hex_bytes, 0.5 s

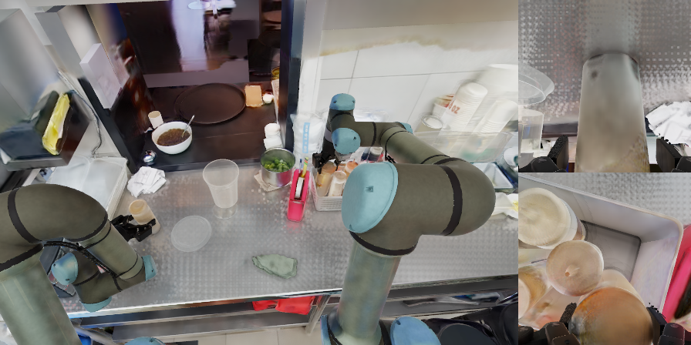R 250 800 722, 0 100 0, -96 0 -29, 65. L -452 866 550, 35 42 83, -92 1 39, 80. Camera 951, -2 75 66, 100 2 0

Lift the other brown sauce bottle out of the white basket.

80980F6DC800800800B78717800709800800800000
